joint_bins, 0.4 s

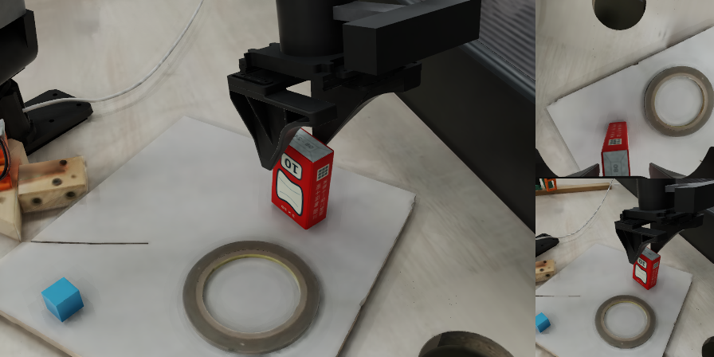R joints 15 99 74 -55 10 34, 312 75 84, 22 -12 -97, -36 -93 4, 54. Camera 490 -256 358, -40 66 -64, 85 53 1

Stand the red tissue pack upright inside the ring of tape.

129 129 123 134 127 126 185
